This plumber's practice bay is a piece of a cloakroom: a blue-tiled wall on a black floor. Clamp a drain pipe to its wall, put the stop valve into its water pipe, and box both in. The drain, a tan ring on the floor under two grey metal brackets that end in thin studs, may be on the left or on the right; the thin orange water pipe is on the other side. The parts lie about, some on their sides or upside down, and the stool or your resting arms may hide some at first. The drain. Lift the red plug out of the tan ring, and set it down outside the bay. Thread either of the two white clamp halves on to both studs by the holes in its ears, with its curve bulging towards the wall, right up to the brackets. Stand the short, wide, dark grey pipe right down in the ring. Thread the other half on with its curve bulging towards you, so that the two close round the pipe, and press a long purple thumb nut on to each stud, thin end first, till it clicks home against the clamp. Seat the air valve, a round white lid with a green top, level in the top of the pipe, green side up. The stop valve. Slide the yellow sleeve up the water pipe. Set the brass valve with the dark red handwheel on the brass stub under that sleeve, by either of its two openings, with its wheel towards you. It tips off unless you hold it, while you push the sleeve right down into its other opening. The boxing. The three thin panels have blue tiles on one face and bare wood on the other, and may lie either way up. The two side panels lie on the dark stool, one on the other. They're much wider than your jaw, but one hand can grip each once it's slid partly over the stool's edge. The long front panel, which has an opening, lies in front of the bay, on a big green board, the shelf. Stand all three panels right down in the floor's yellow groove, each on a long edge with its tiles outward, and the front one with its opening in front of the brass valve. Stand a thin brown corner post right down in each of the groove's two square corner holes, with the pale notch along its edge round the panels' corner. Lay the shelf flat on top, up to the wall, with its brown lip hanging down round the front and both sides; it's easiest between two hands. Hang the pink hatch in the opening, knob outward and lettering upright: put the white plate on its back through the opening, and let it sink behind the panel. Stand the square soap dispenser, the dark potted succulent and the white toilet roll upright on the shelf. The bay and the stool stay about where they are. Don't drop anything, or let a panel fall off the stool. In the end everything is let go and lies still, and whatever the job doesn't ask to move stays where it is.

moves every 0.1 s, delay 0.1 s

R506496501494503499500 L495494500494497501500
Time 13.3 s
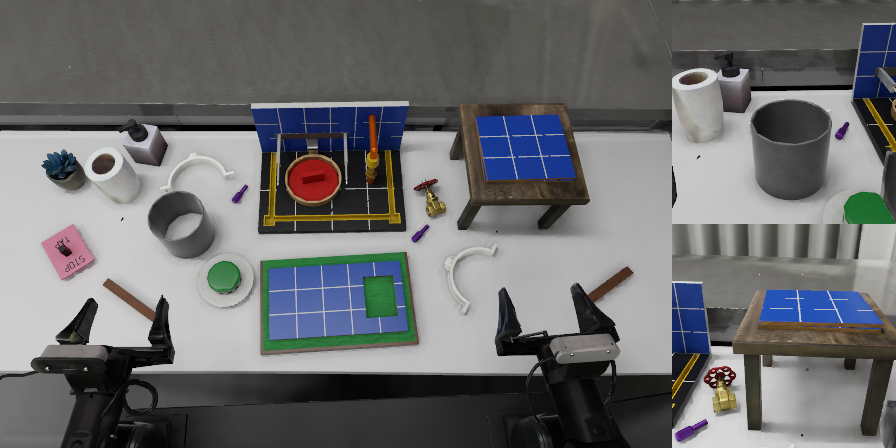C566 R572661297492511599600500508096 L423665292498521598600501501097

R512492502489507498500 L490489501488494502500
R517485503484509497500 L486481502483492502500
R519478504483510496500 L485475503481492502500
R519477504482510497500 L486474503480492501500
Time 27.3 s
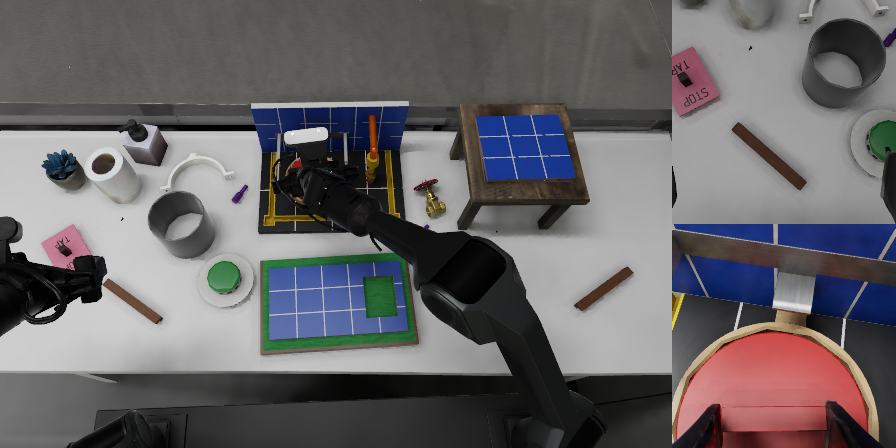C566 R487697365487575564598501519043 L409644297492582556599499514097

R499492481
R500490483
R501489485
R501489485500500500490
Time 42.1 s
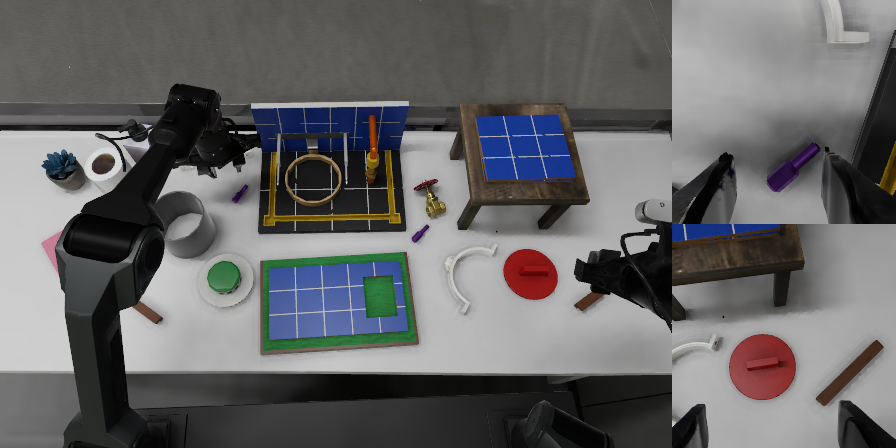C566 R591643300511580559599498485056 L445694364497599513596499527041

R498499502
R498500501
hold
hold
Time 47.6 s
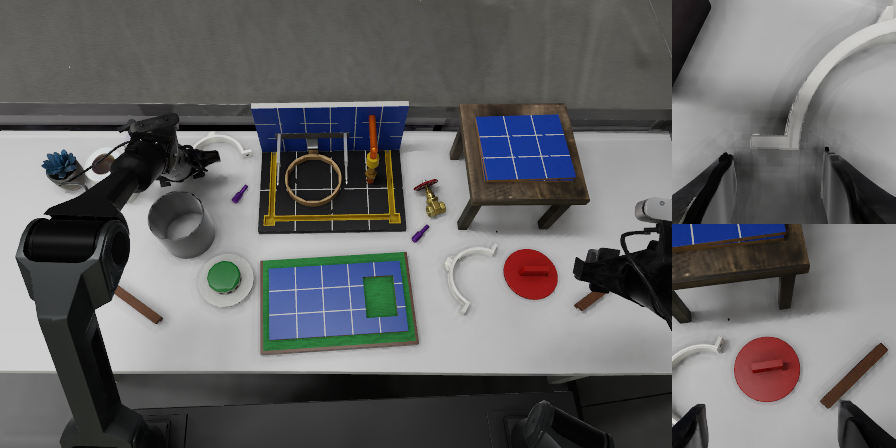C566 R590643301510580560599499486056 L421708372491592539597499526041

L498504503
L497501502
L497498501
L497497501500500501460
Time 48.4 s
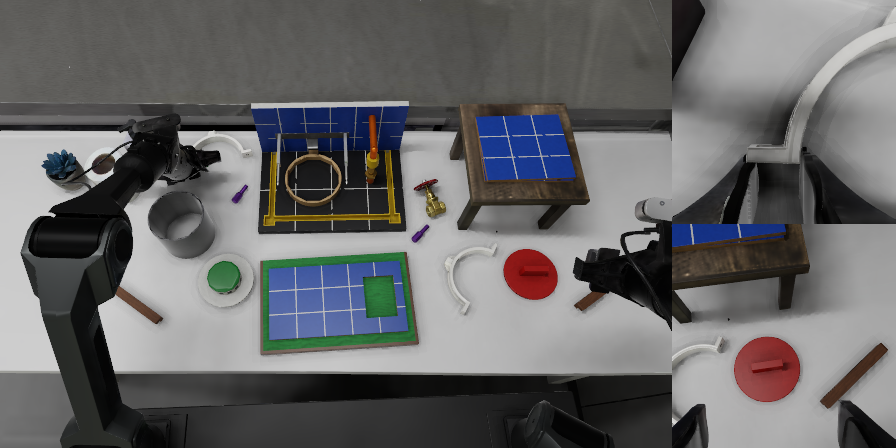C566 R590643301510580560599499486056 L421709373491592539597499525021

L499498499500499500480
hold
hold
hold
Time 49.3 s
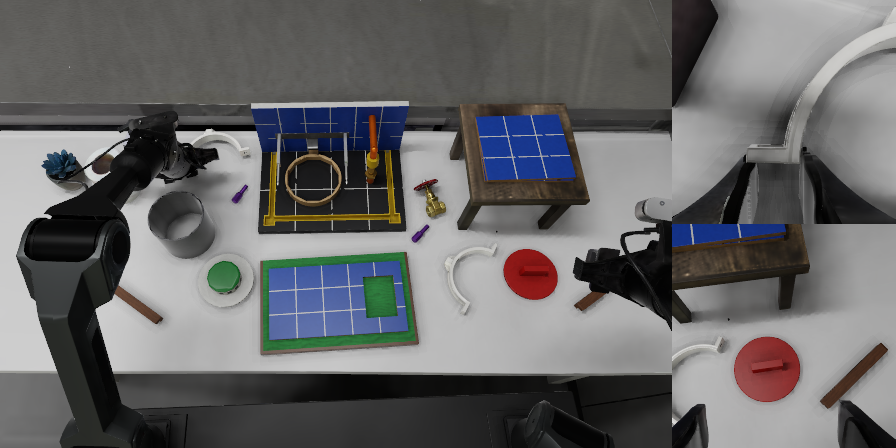C566 R590643301510580560599499486056 L420705372490592539596500526021

L521448471502513499490
L525451463502515498490
L534459458500515497490
L542466457499514496490
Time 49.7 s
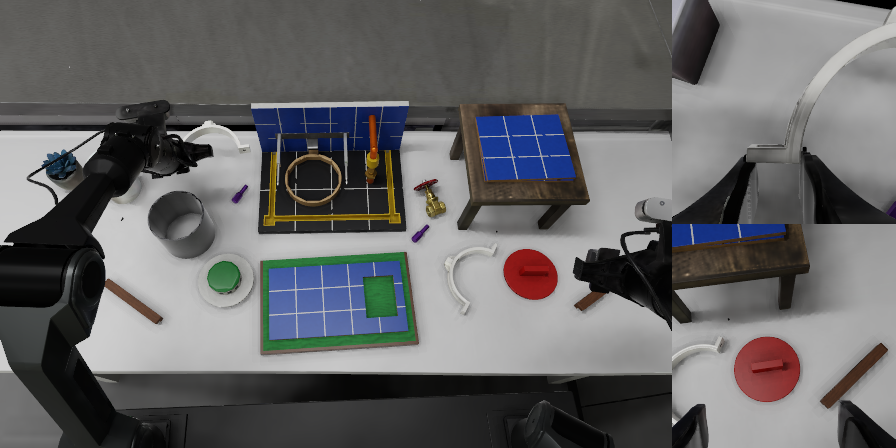C566 R590643301510580560599499486056 L425687363495590543599499515021

L545480463497510495490
L545491469495507494490
L544498474494504494490
L533503481494502495490
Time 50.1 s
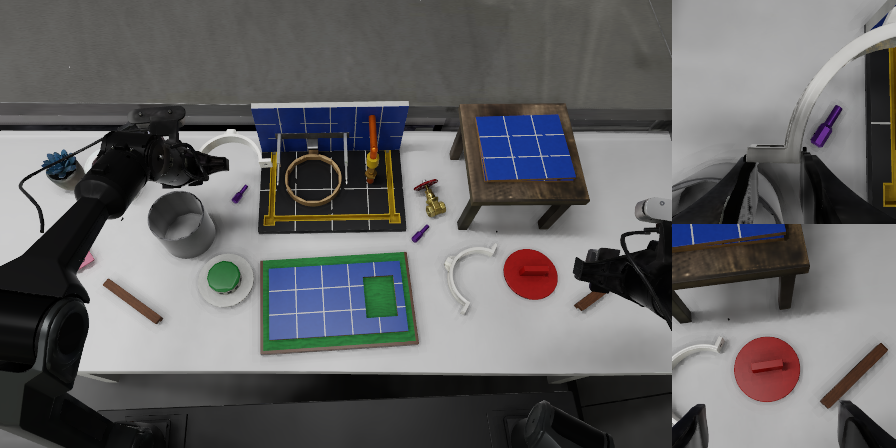C566 R590643301510580560599499486056 L437676352503591542600495504021

L533504481494500495490
L535505478493500495490
L541504474492500494490
L532506479493501496490
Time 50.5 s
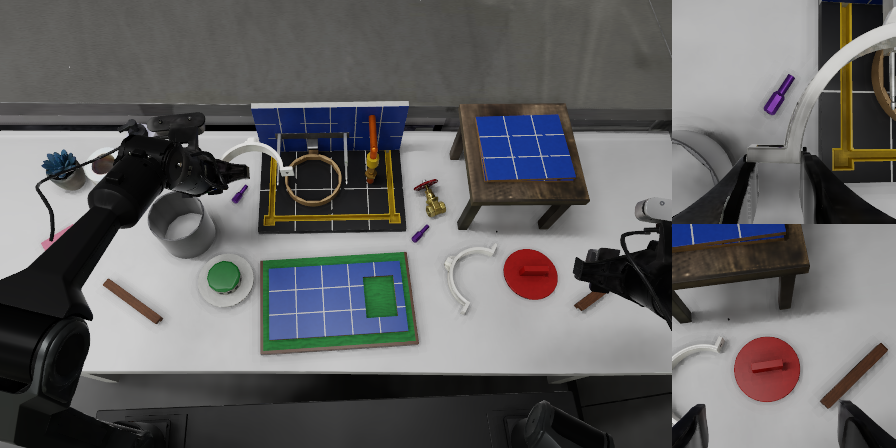C566 R590643301510580560599499486056 L447674346507592538600491503021

L532507478494500496490
L535509475493499497490
L537509474493499497490
L536515477494499500490
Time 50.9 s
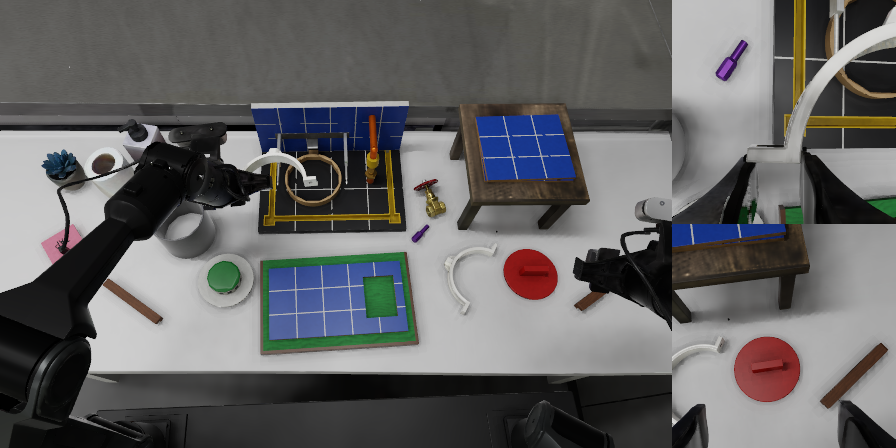C566 R590643301510580560599499486056 L458673339511593535599486504021

L535522480496499502490
L526529491498499505490
L517534503500499507490
L510535512502500507490
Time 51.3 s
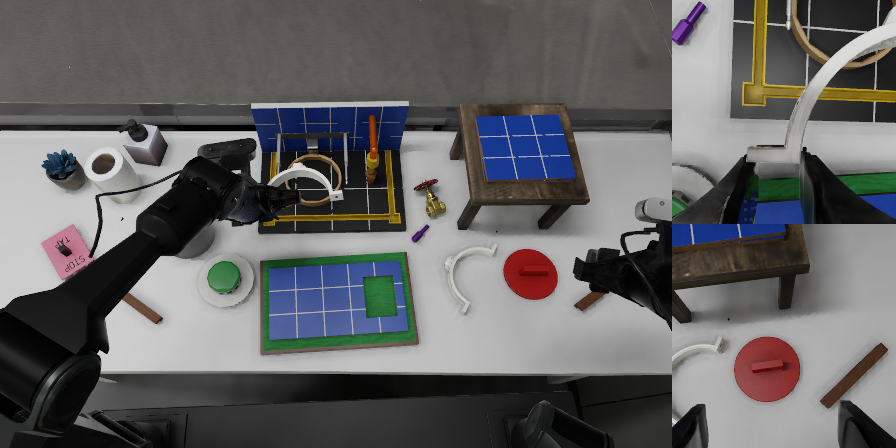C566 R590643301510580560599499486056 L467674334510594533599487506021

L507535515502501506490
L507531513502502505490
L507528510502502505490
L507526508501502505490
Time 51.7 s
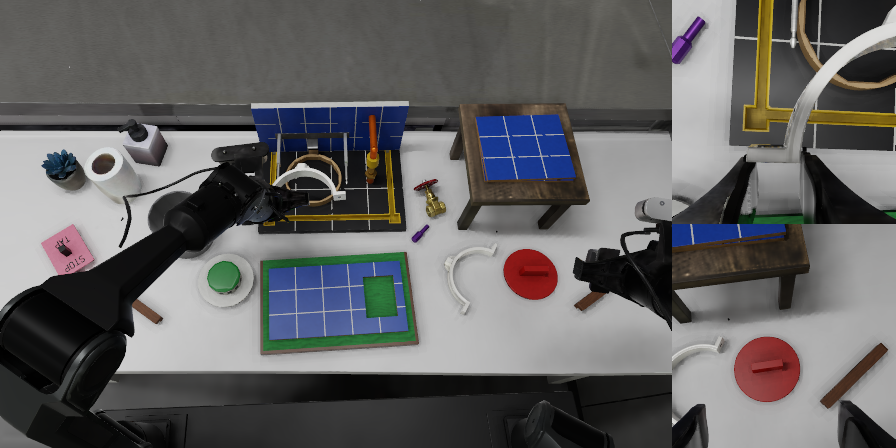C566 R590643301510580560599499486056 L468682338504593537599493507021

L506525507501502504490
L506524506501503504490
L507523507501503504490
L506522507500503504490
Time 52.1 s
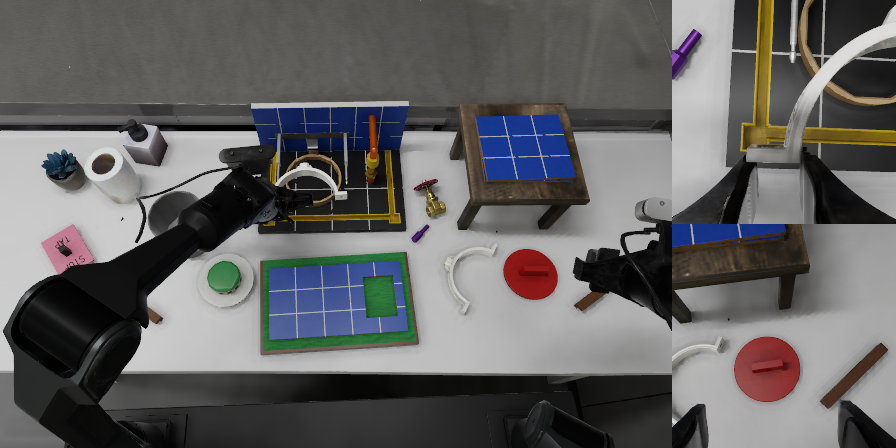C566 R590643301510580560599499486056 L469687341501592540600496507021

L505521508500503503490
L505517511500503502490
L505514513
L504512514
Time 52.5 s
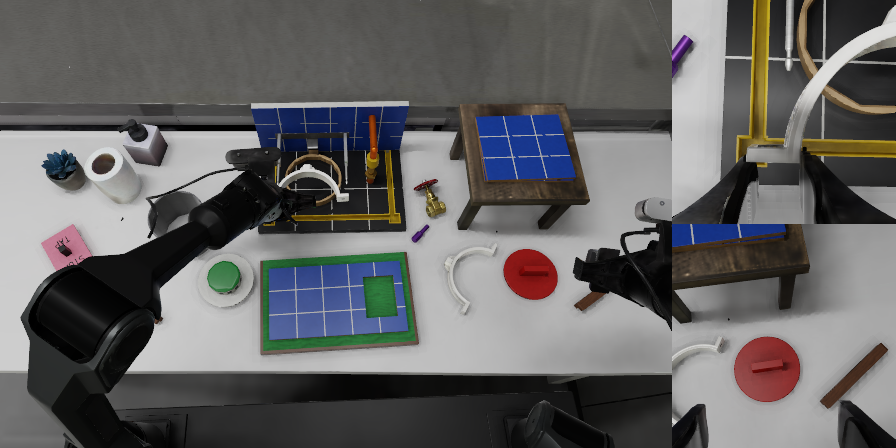C566 R590643301510580560599499486056 L469690344499591541600498505021

L502512513
L501511511
L502511509
L502511509
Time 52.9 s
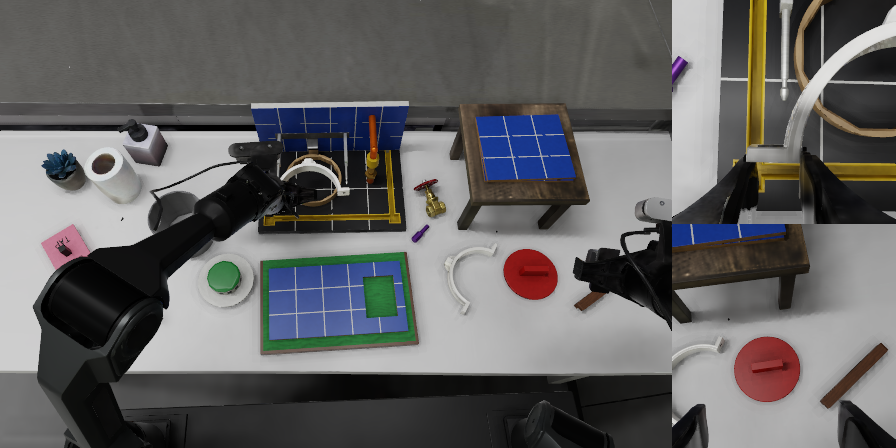C566 R590643301510580560599499486056 L470691347499591541600499505021

L502511509
L502510506
L502510503
L502509501
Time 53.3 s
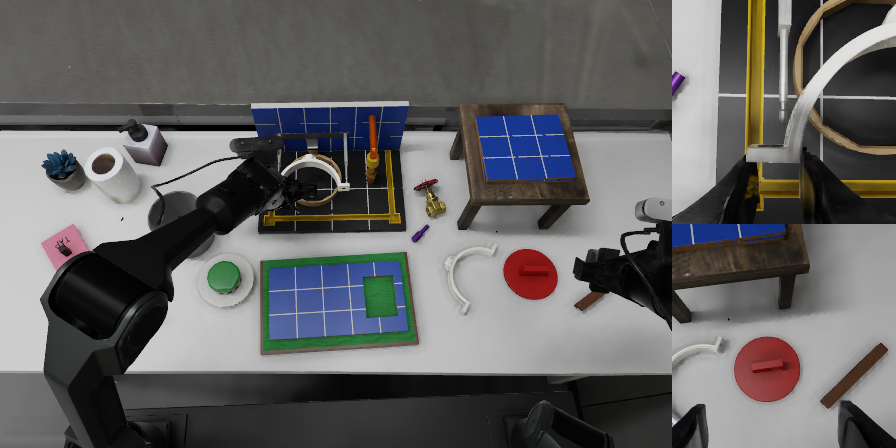C566 R590643301510580560599499486056 L470692350499591542600499504021

L502509500
L502509500
L501509500
L501507500
L501504500
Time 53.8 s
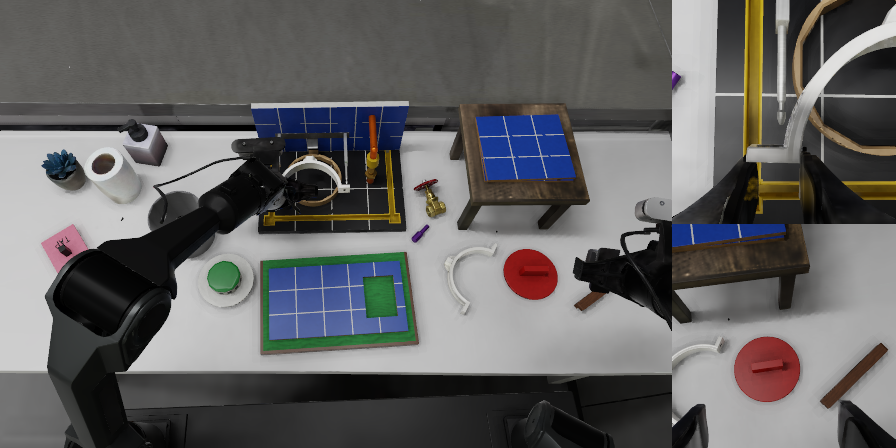C566 R590643301510580560599499486056 L470694350499591541600499504021

hold
hold
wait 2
L502499502
L504499505
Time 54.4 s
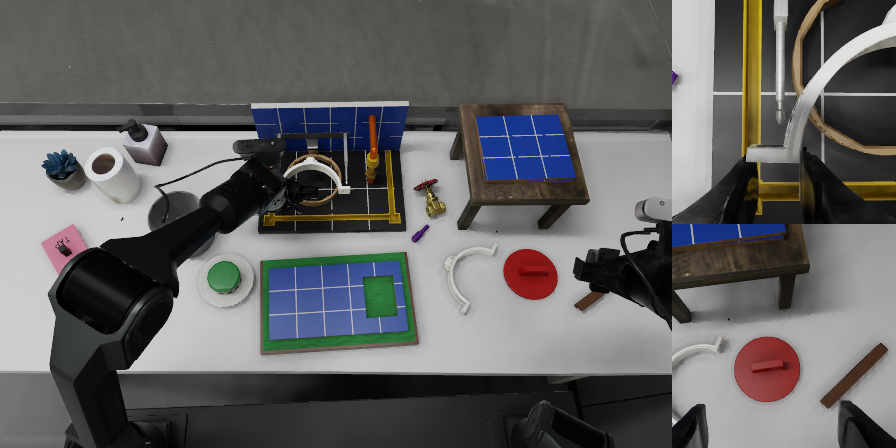C566 R590643301510580560599499486056 L470694350499592540600499503021

L503499505
hold
hold
L499501498
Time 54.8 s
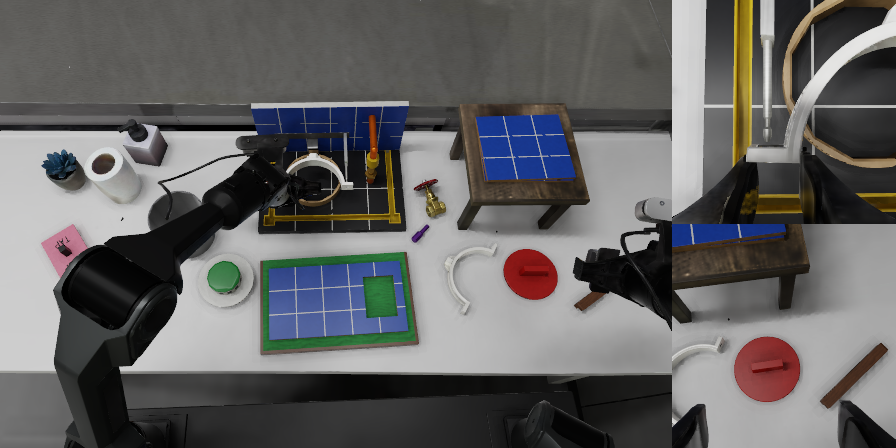C566 R590643301510580560599499486056 L471694352500591541600499503021

L499500498
L499500500
L499500502
L500500503
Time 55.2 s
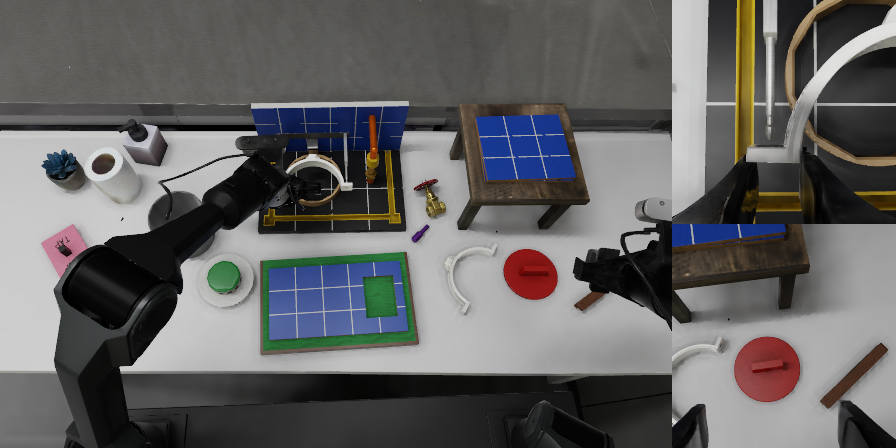C566 R590643301510580560599499486056 L471694352499592540600499503021

L500500504
L499500504
L499500505
L499499508
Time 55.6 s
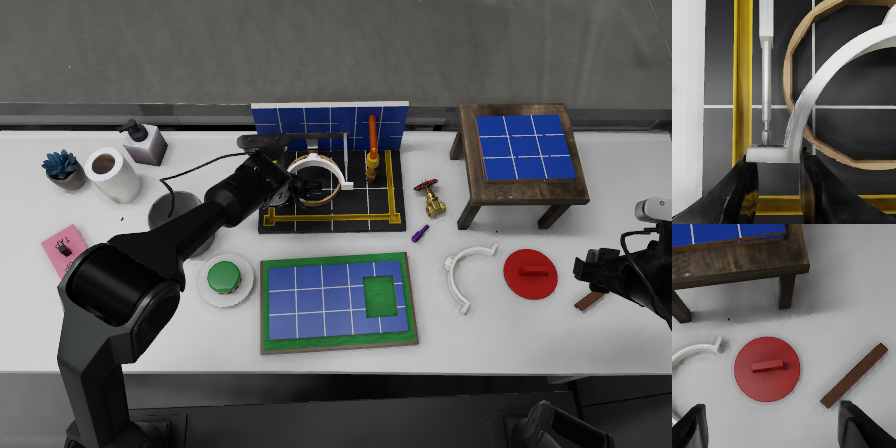C566 R590643301510580560599499486056 L471694352499592540600500503021

L499498511
L499497512
L498495514
L498494517503500498490
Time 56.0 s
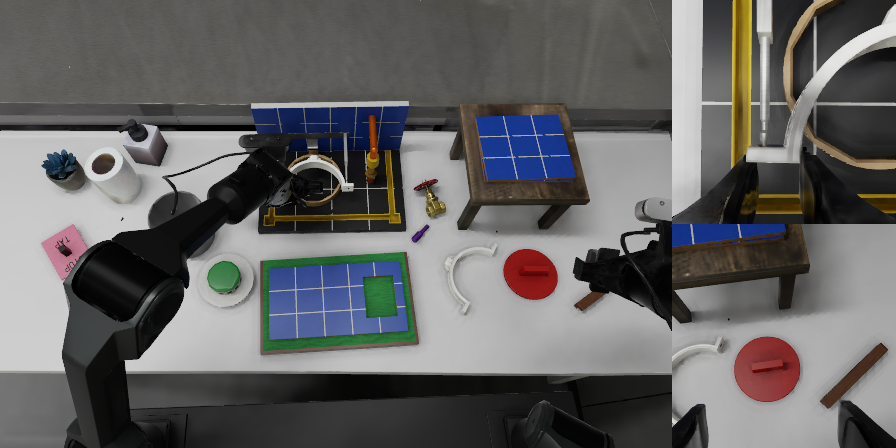C566 R590643301510580560599499486056 L472695352498593537600501503021

L498494519504500498490
L498493522505500498490
L498492525506500498490
L500500500500500500490
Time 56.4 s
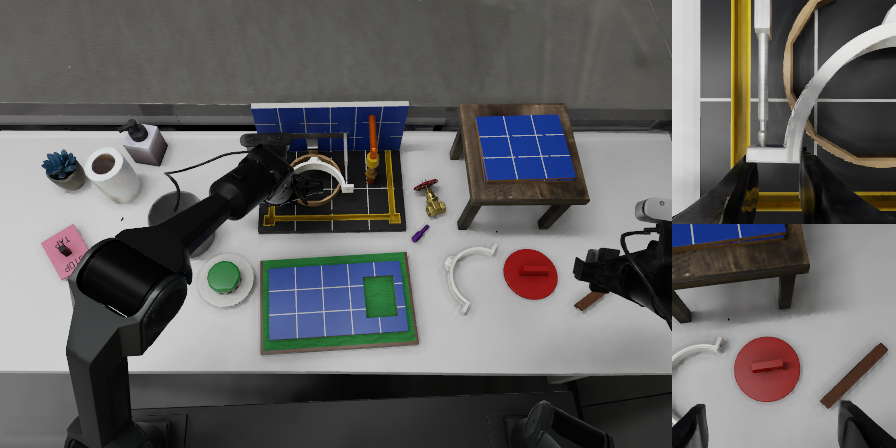C566 R590643301510580560599499486056 L472696352497594533600502503021

L500500500500500500490
L500499502
L500499502
L500498500
L500498497503500499490
L500498495503500499490
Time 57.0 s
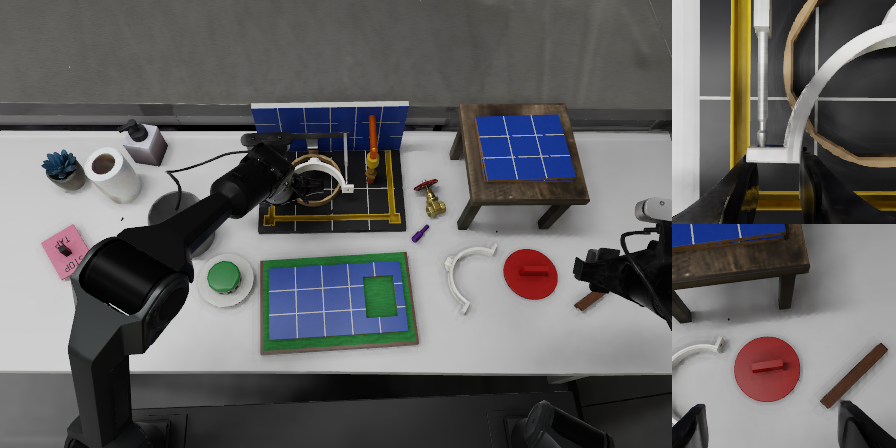C566 R590643301510580560599499486056 L472696352497595532600502504021

L499494496506500498490
L499489499510500497490
L500489500509501497490
L503492501506501498490
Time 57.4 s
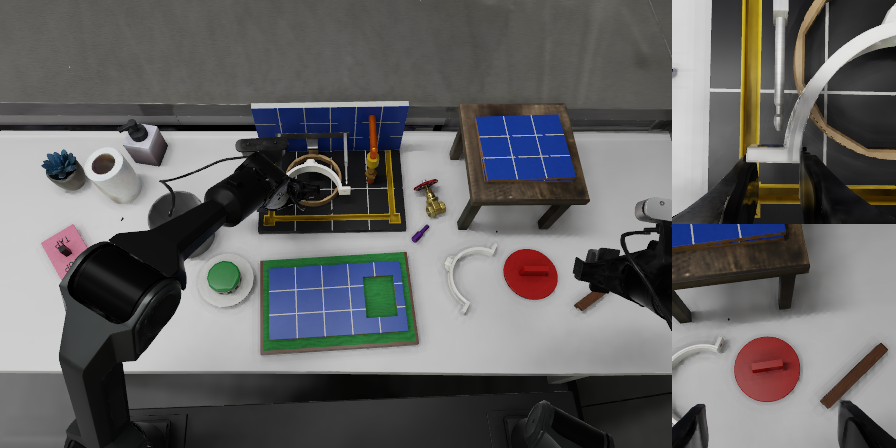C566 R590643301510580560599499486056 L470696351498593537600500505021

L503494501503501499490
L503496500
L503496500
L503496500
L503497500
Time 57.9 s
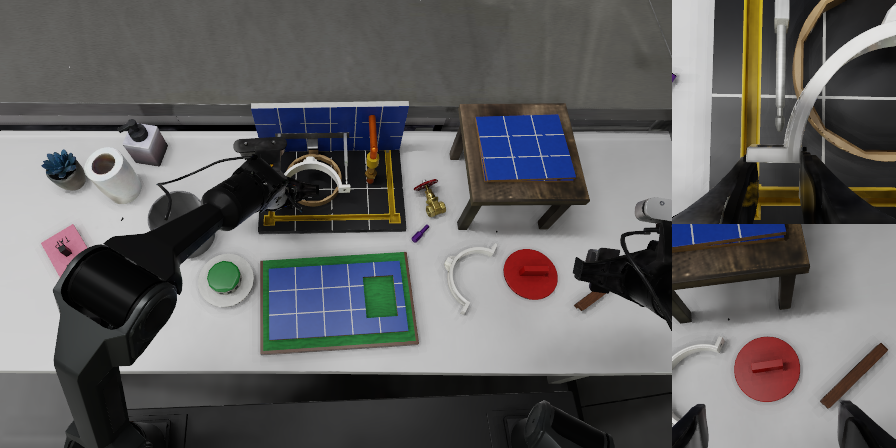C566 R590643301510580560599499486056 L470695351499592539600499504021

L502498500
hold
hold
hold
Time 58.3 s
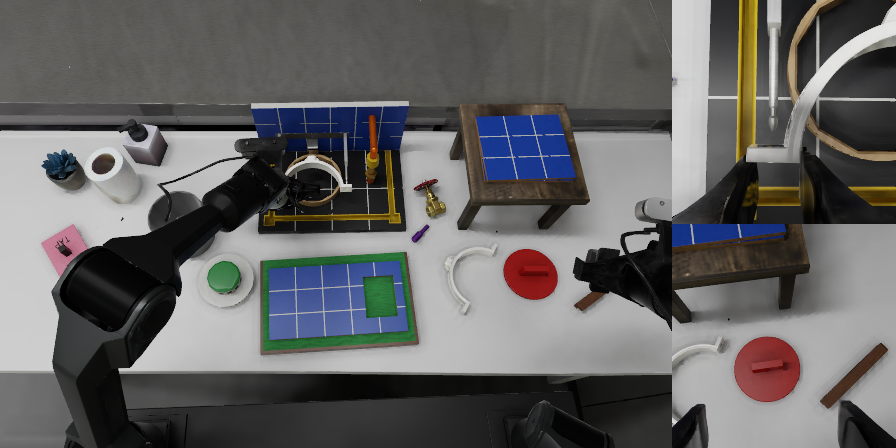C566 R590643301510580560599499486056 L471694351499592540600499504021

hold
L500500502
L499500503
L500500504
L500499506
L499500507
L499501507
L498503506
L498503505
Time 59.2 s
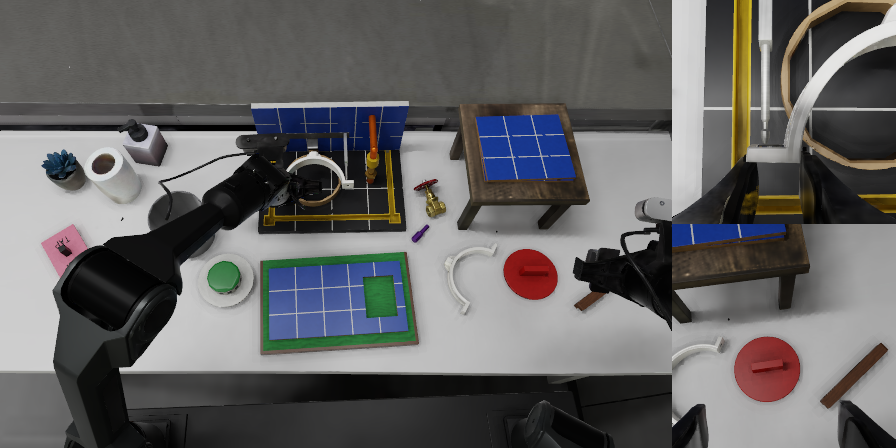C566 R590643301510580560599499486056 L472693352500591542600499503021

L497503508
L497502511
L497501511
L497500514
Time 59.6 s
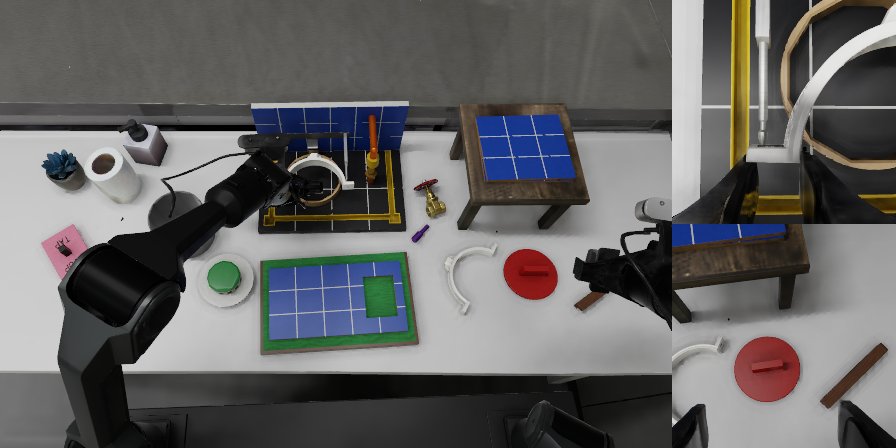C566 R590643301510580560599499486056 L472694352499592539600500503021

L497498517
L497497519
L497497522503499498490
L497496524504499498490
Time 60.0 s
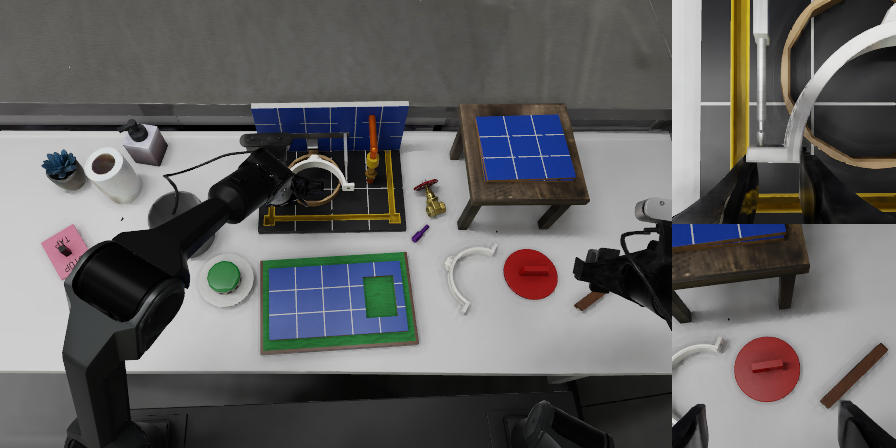C566 R590643301510580560599499486056 L472695352498593536600501503021

L500500500500500500490
hold
L500500502
L499499503
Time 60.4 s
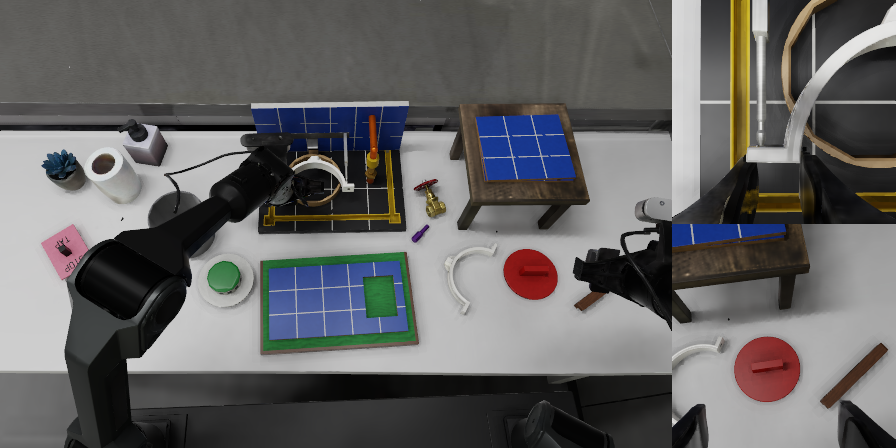C566 R590643301510580560599499486056 L472695352497593536600502503021

L498499503
L498498503
L499498500
L499498496
L499498495
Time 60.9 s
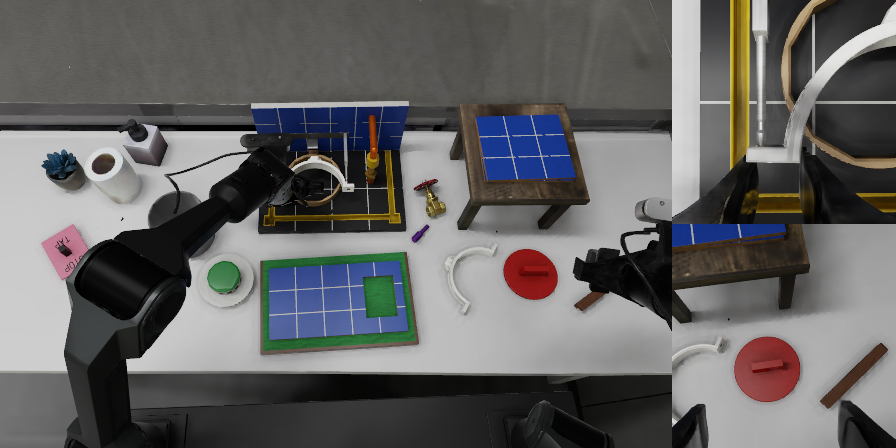C566 R590643301510580560599499486056 L472695352498593536600501503021

L497498495502499499490
L496497496504499498490
L498498498503499498490
hold
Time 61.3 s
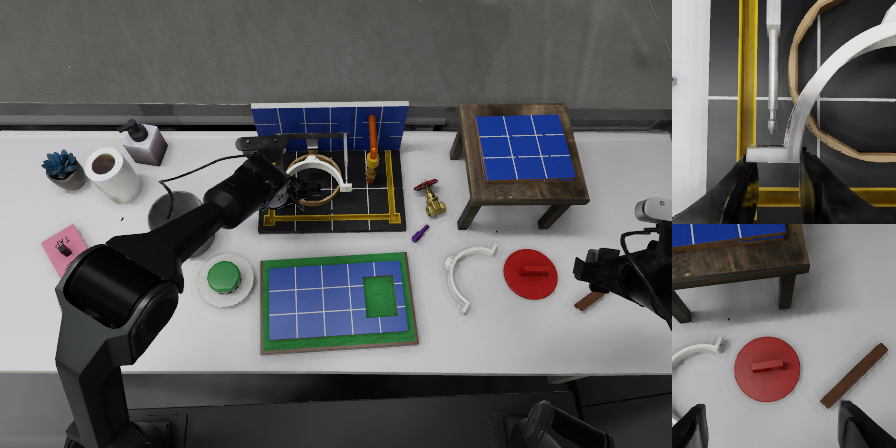C566 R590643301510580560599499486056 L471694351499592539600500504021

hold
L499501499
L499501498
hold
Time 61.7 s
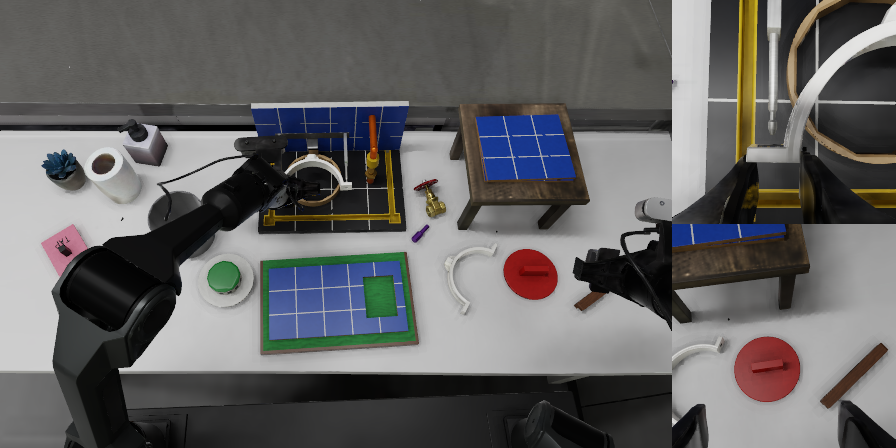C566 R590643301510580560599499486056 L471694351499592540600499504021

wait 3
L501501500
L503502501
L503502501
L503501501
L502501503
